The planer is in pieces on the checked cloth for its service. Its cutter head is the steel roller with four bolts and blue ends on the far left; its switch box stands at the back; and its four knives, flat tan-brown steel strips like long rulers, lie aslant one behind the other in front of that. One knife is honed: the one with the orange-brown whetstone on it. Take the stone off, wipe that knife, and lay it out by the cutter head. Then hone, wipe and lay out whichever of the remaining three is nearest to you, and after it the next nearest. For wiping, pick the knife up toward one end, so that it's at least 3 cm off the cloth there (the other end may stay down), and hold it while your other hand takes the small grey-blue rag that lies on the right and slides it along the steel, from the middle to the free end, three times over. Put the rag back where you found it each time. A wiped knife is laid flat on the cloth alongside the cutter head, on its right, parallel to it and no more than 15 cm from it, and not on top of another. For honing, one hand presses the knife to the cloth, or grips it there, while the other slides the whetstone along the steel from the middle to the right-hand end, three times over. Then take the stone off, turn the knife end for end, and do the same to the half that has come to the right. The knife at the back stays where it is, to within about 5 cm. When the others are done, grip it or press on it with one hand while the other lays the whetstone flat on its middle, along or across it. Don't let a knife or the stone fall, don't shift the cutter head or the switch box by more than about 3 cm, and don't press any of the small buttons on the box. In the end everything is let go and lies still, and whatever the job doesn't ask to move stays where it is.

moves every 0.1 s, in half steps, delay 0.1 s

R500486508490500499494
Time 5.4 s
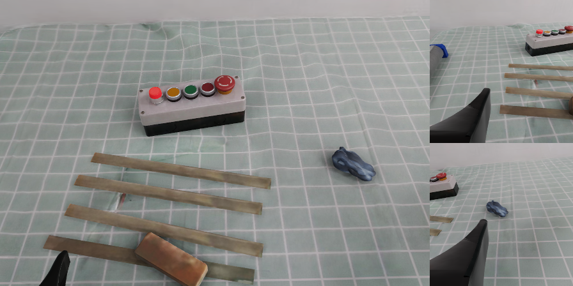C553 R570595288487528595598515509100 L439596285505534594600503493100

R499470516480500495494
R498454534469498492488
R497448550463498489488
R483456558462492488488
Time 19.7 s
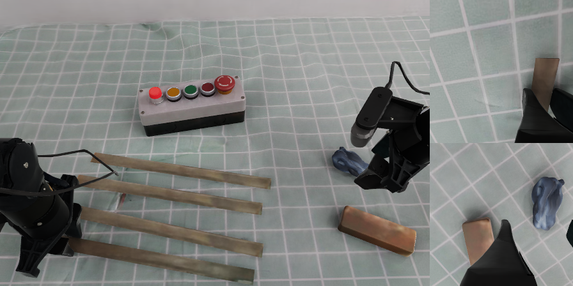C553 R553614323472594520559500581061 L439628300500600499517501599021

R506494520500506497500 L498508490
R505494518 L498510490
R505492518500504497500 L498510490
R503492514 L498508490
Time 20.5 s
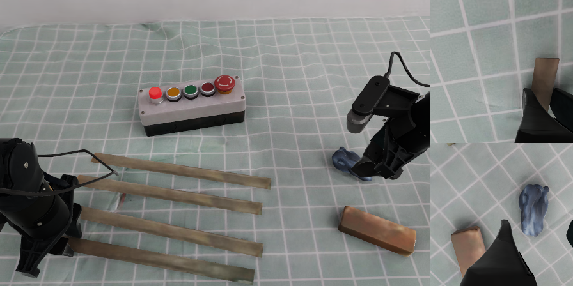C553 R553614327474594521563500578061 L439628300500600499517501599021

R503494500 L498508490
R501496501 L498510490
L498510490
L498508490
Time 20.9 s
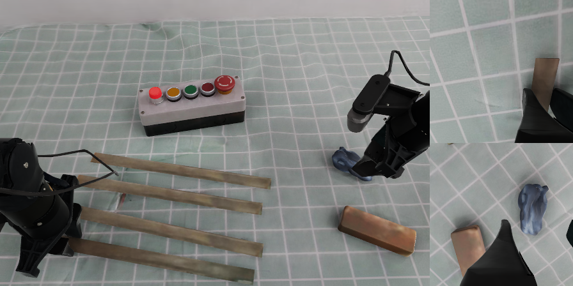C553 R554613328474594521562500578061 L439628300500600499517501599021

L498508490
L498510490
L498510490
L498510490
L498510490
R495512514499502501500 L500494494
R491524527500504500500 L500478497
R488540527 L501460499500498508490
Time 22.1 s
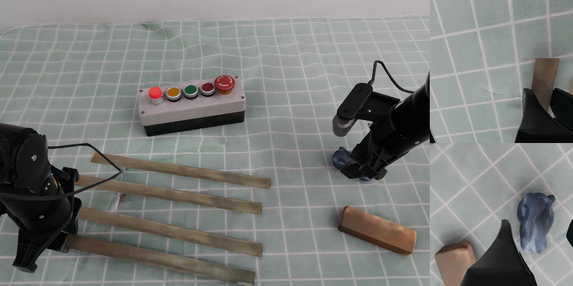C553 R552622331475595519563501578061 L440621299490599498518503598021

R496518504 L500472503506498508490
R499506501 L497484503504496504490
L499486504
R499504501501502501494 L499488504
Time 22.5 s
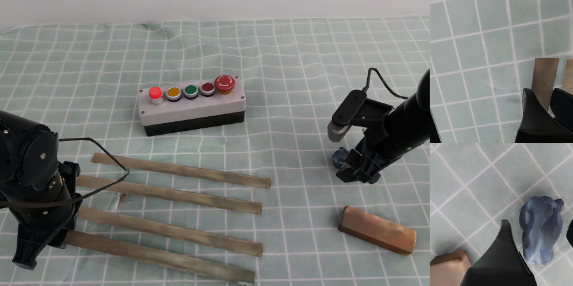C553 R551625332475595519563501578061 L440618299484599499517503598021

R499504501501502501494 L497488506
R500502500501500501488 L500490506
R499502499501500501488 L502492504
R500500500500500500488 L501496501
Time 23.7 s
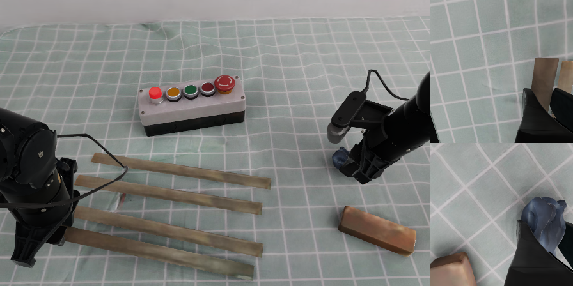C553 R551626332475595520563501577031 L440617300483599501516502599021

R500498500500500500494
R500476500500500500494
R500452500500500500504
R489430495
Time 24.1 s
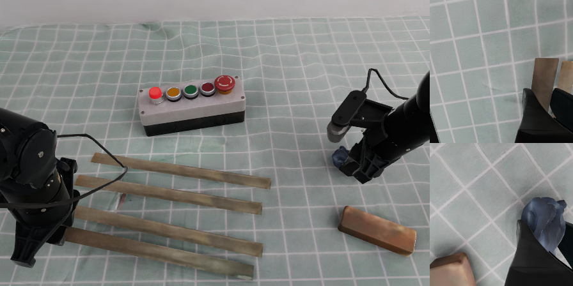C553 R551624332474594521563500577031 L440617300483599501516502599021

R477422486500496500500
R453444474500490500500
R437468465501486501500
R427484461501484501500
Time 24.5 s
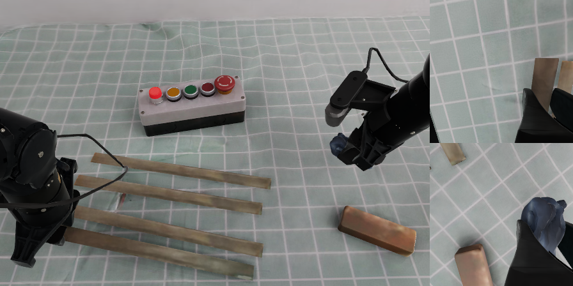C553 R546614330473594520561501579031 L440617300483599501516502599021

R426490456501484501500
R426494456501484501500
R426494459503484503500
R426494462504484501500
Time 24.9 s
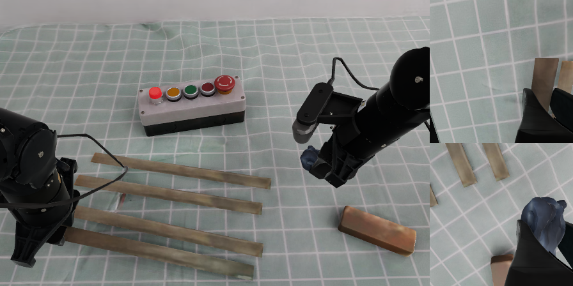C553 R533613323470594516553502585031 L440617300483599501516502599021

R424492463504486501500
R426492462504486501500
R426492465506486503500
R423490468506486503500
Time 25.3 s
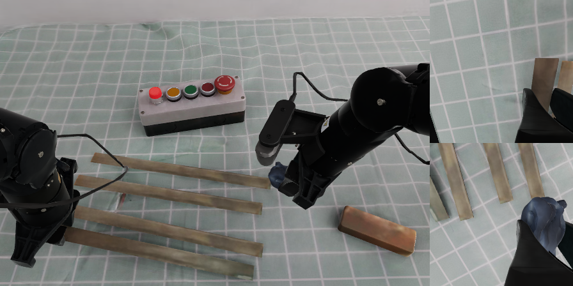C553 R520612315468594514545503589031 L440617300483599501516502599021

R422490469507486504500
R422492469504484504500
R422494469504484504500
R420494468506484503500
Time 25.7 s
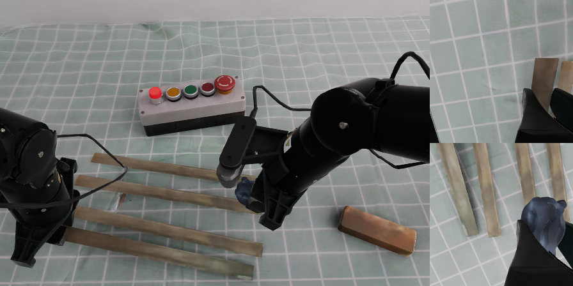C553 R508611309465593512537502593031 L440617300483599501516502599021

R420494468506486503500
R419494469506486503500
R419494469504486504500
R419492466504486504500
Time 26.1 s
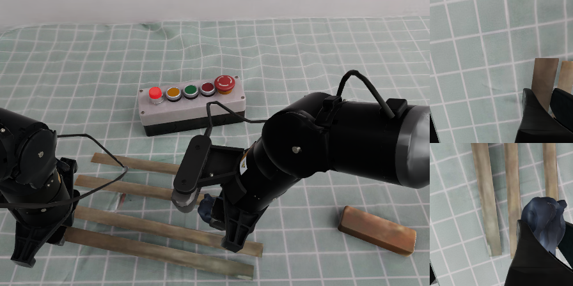C553 R495611302463592509529502596031 L440617300483599501516502599021

R419492466504484504500
R419494466504484504500
R421496466503484503500
R449498476503490500500
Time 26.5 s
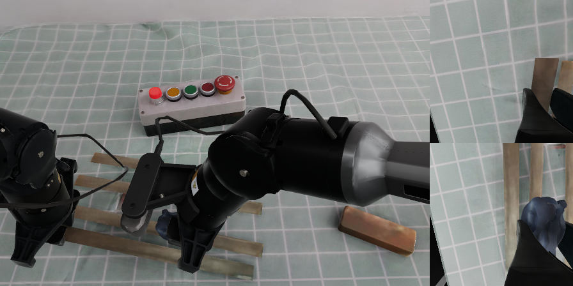C553 R481610297460591507520501598031 L440617300483599501516502599021

R456508488503494500500
R459518497
R456520500
R467514499
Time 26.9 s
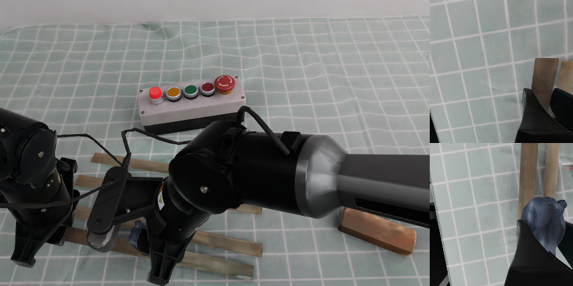C553 R473612294459591506517501599031 L440617300483599501516502599021

R473514502
R479514505
R480516506
R482512505
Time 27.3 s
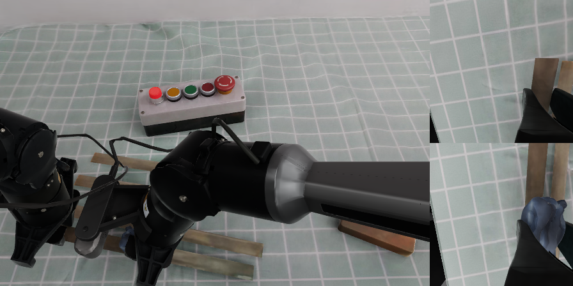C553 R470615294460592506517501599031 L440617300483599501516502599021

R485510505
R487510505
R487510505
R489512503
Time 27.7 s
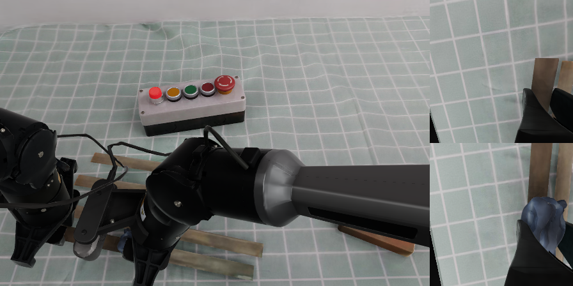C553 R469618294460592506517501599031 L440617300483599501516502599021

R493508502
R494504500
R496506499
R496506499
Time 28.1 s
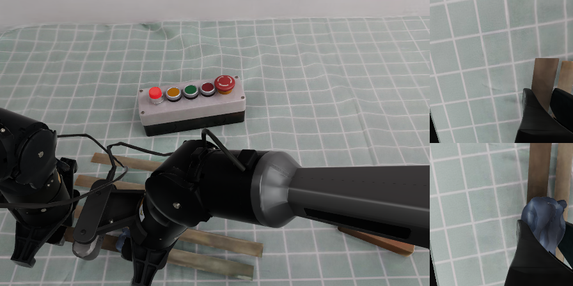C553 R468618295459591507517501598031 L440617300483599501516502599021

R496506499
R497506497
R499506499
R499506499
R501506499
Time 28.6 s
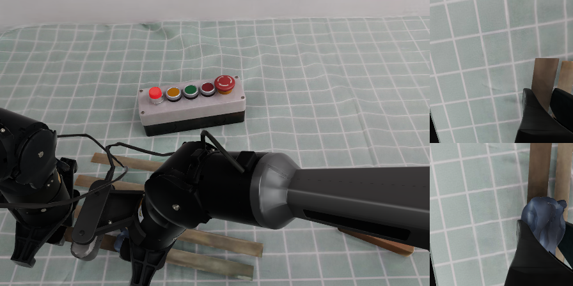C553 R467618295459591507517500599031 L440617300483599501516502599021

R501504499
R501504499
R501504499
R501504499
R501504499
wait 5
R530512495499498499500
R558522489
R583530485497498494500
R568528487494500492500
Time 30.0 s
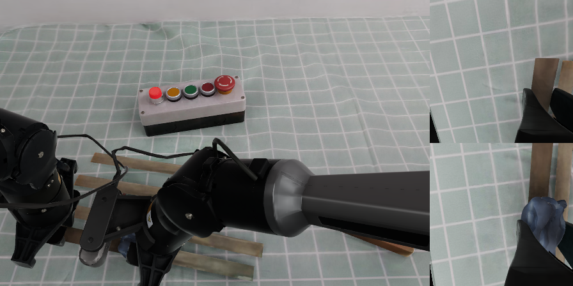C553 R470619294456589509515497599031 L440617300483599501516502599021

R576528487494502489500
R589532483493502487500
R601532481493502487500
R606532479491500486500
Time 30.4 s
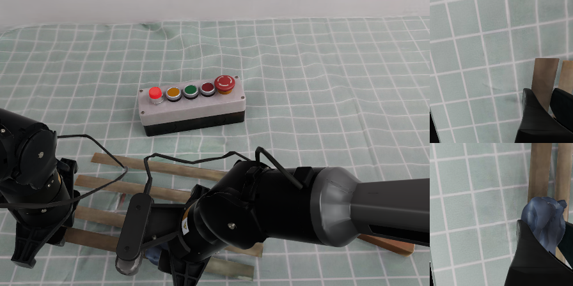C553 R480620292456589510516496599031 L440617300484599501516502599021

R608536476491500486500
R607536475491500486500
R607532475490500487500
R608532474490500487500
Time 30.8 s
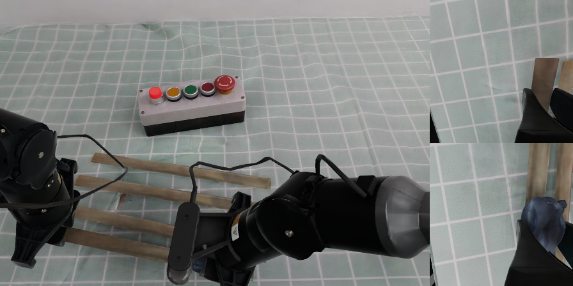C553 R493623291458590511516496599031 L440617300484599501516502599021

R607530472490500487500
R576504476491500489500
R546480481490500490500
R498476490490500493500
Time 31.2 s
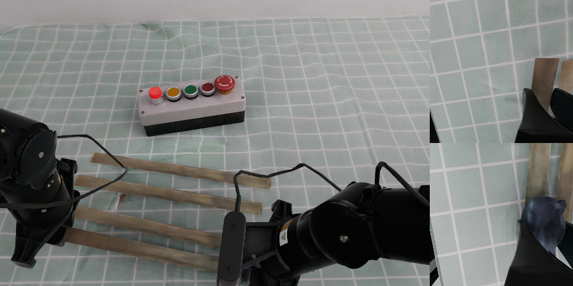C553 R506625288462592509515497599031 L440617300484599501516502599021

R458472504494502500500
R427466521500504506500
R413466525503502508500
R413466522502502507500
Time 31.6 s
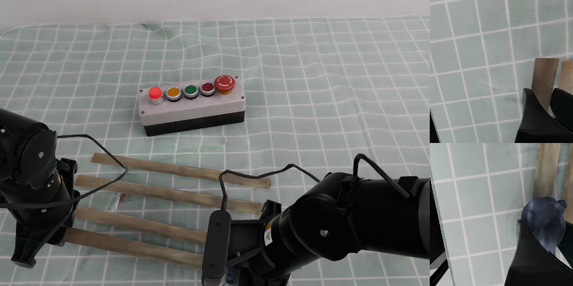C553 R501623288464593505515500599031 L440617300484599501516502599021

R414466520502502507500
R414466520502502507500
R413464522502502507500
R414464520502500507500
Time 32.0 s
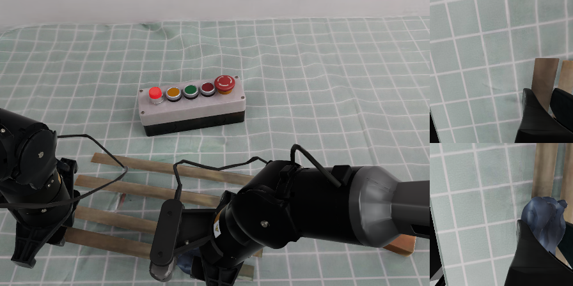C553 R487621290462592506516500599031 L440617300484599501516502599021

R414464520
R414464520
R417466520502502504500
R447488512
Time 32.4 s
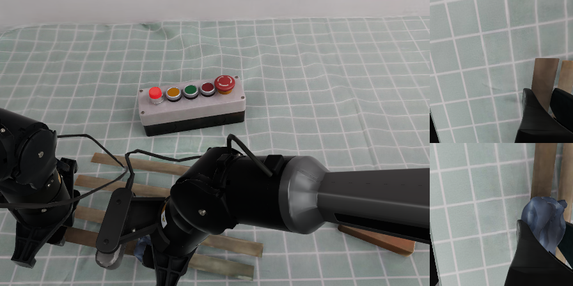C553 R472619293461592506515500599031 L440617300484599501516502599021

R475512509
R521520501
R552524495
R576530490498500496500
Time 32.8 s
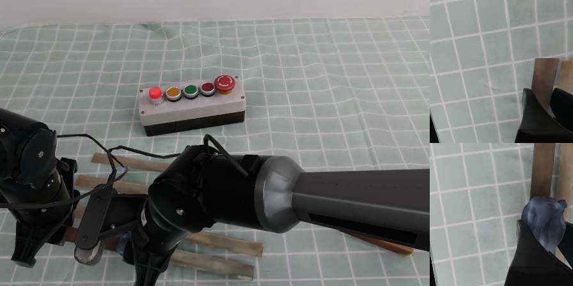C553 R468619294457590508516498599031 L440617300484599501516501599021

R596532484494500489500
R607536481491502486500
R608536479491502486500
R607536478491500486500
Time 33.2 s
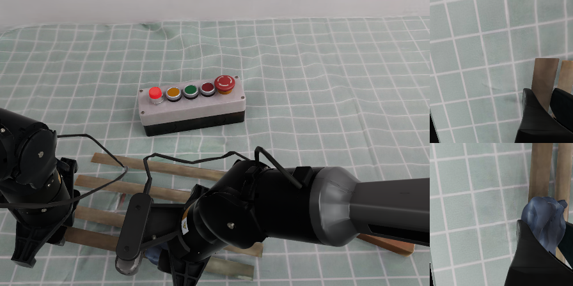C553 R480620292456589510516496599031 L440617300484599501516501599021

R608536476491500486500
R607536475491500486500
R607534475490500487500
R608532474490500487500
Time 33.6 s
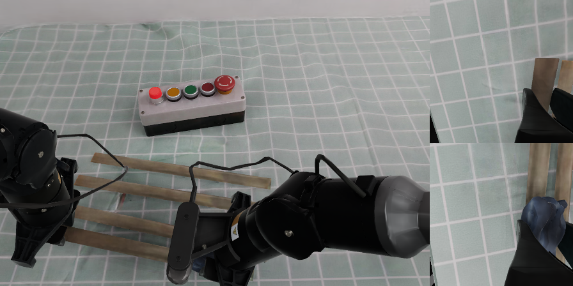C553 R493623291458590511515495599031 L440617300484599501516501599021

R608532471490500487500
R579506476490500487500
R548478482490500490500
R497472492491502495500
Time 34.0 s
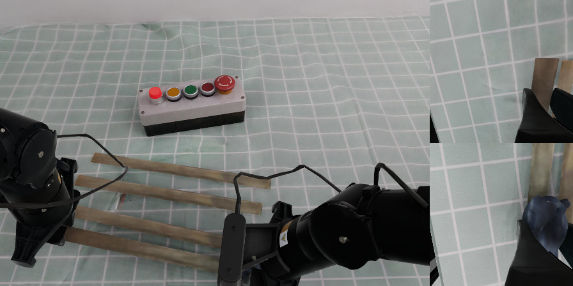C553 R507625288462592508515497599030 L440617300484599501516501599021

R455468507
R424464521502504507500
R413466525503502508500
R413466522502502507500
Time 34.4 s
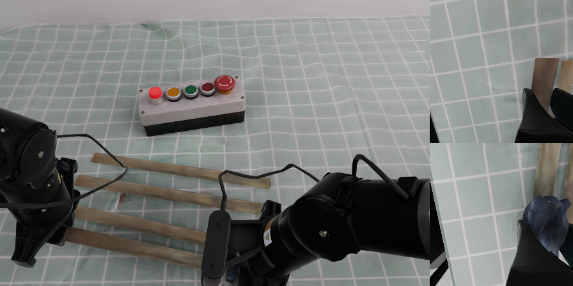C553 R501623288465593505515500599030 L440617300484599501516501599021

R414466520502502507500
R414464520502500507500
R413464522502500507500
R414462520502502507500
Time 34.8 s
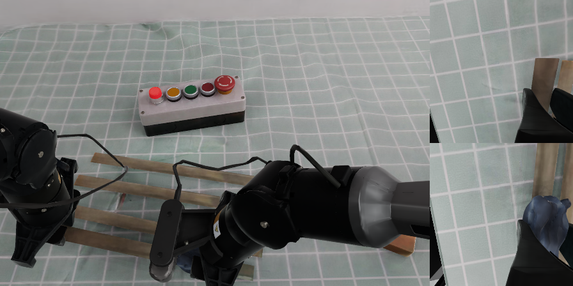C553 R487621290462592506515500599030 L440617300484599501516501599021

R414464520500502506500
R414466520500502506500
R417468520
R447488515
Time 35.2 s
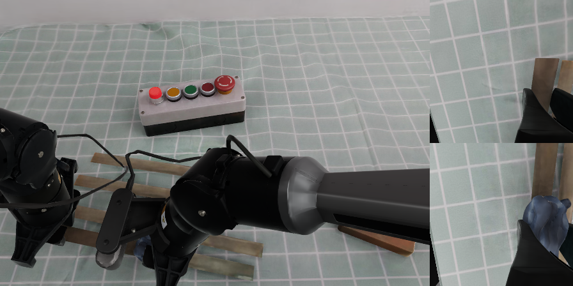C553 R473620293461592506515500599030 L440617300484599501516501599021

R475508509
R521516501
R552520495
R578524491500500497500
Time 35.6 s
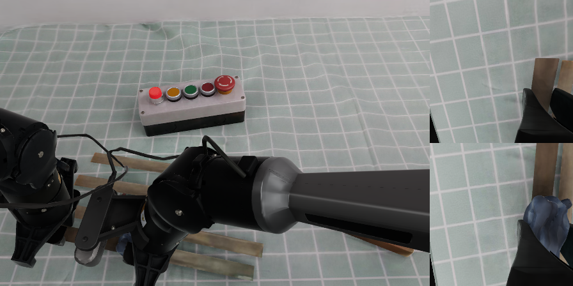C553 R468619294458590508516499599029 L440617300484599501516501599021

R596528484496500490504
R603530482494502489500
R603530482493502490500
R603528482493502490500
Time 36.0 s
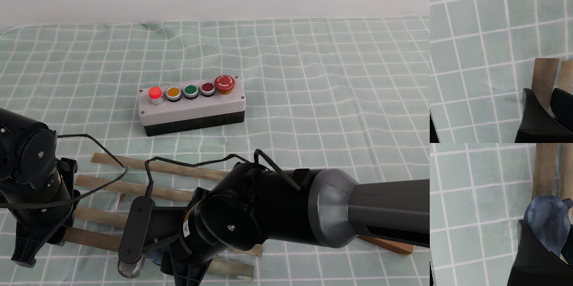C553 R480622292457590509515497599029 L440617300484599501516502599021

R604528481491502489500
R601526481493502490500
R600524479493502490500
R601524478493500490500
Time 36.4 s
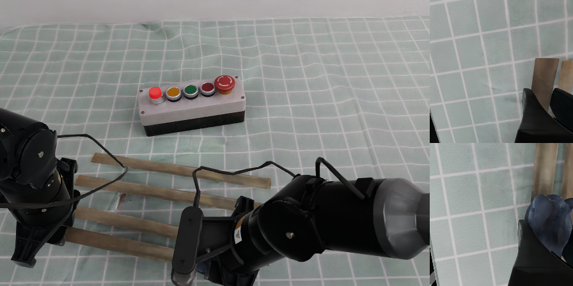C553 R495624290460591509515497599028 L440617300484599501516502599021

R599522478493500490500
R569494483493500493500
R539466488494502494504
R521438495494502497500
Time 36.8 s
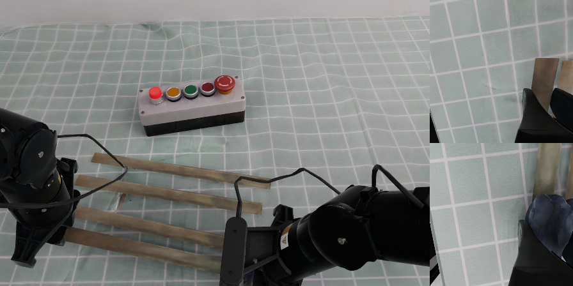C553 R507626287463593507514498599028 L440617300484599501516502599021

R513414507
R522422532500510503500 L483498503498500490490
R536440552503518503500 L465496508495500479490
R547462564503522503500 L454496522497512477490
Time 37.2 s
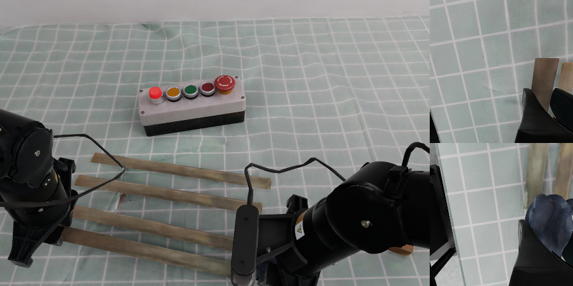C553 R512619287466594504516501599028 L438617300485599500516502599021

R551472568503522503500 L454498534498524479490
R552476570503522503500 L454504545498538487490
R552476570503520503500 L452510551497546492490
R551478568502522504500 L453510555498548496490
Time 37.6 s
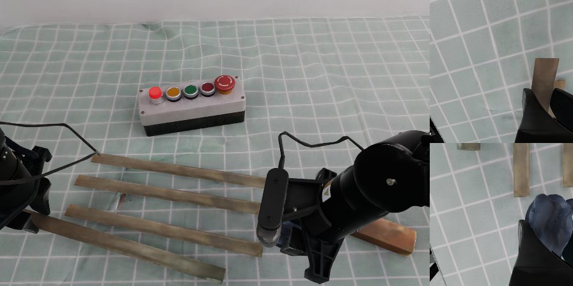C553 R521618298469595509529500596028 L429616305494600500530502595021

R551480568502522504500 L453510555498550496490
R551482565502522504500 L453510555498550496490
R551482565502520504500 L452510553497550497490
R552484567502520504500 L452512553497548497490
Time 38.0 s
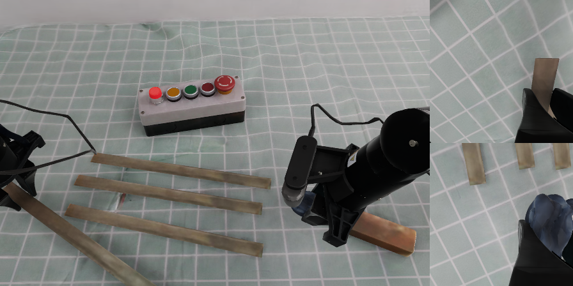C553 R530617308470594513540500592028 L420617315495600501557502582021

R551484568500520503500 L450512552497548497490
R551484568500522503500 L450512552497548497490
R552482567503522503500 L452510551497548497490
R554482565503522503500 L452510551498548496490
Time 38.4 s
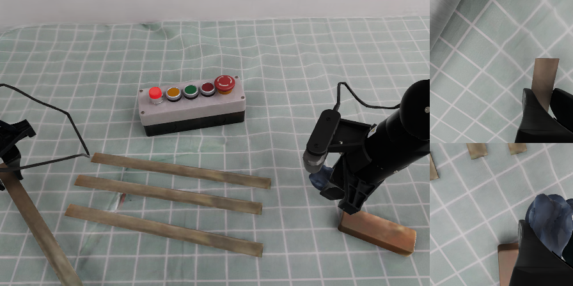C553 R539618318472595516550500586028 L411618324496600501577503563021

R555482567503522503500 L452510551498548496490
R551482563501520501500 L452512551498550496490
R545482557501518501500 L454512548497548497490
R531482540501512501500 L470510532497532497490
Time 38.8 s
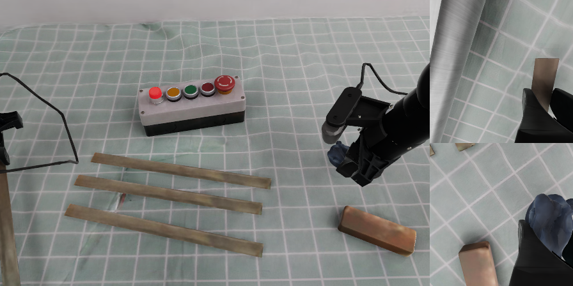C553 R547619328475595519560500580028 L403619334497600502592503539021

R519482524503506503500 L475508526497528497490
R510480513 L476508525498524496490
R506480508 L476508525498524496490
R503480508 L478508520498520496490
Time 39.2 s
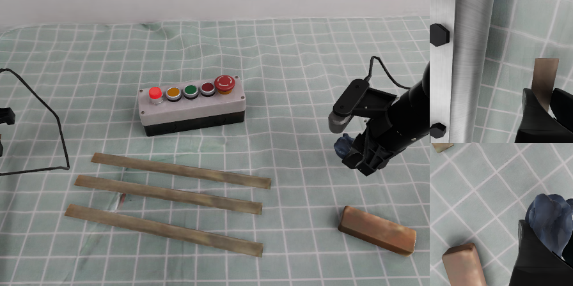C553 R550619331475595520563500578028 L398620339497600501598503522021

R503480508 L488506513498512496490
R503480508 L490506510498510496490
R503482508 L492506509498508496490
R502484504 L490506510500510497490
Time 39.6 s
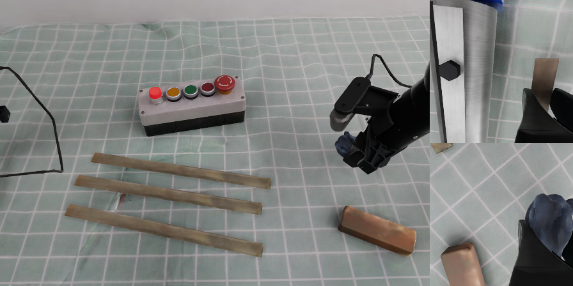C553 R551618332475595520563500578028 L395621342498600501599502513021

R500488503 L487506510500510497490
R499492501 L487506510500510497490
R499496501 L490504507500508497490
L496504504
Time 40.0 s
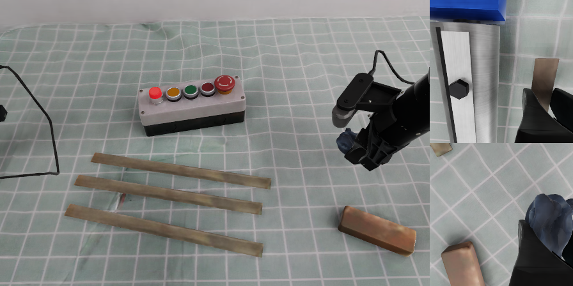C553 R551617332475594521563500578028 L393621344498600501600502507021

L499504501
L500504500
L500506500
L500504500
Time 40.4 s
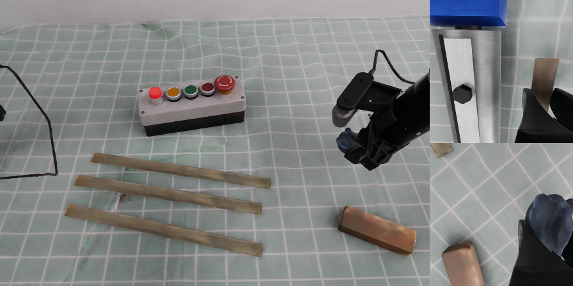C553 R551617332475594521563500578028 L393621344498600501600502505021

hold
hold
hold
hold
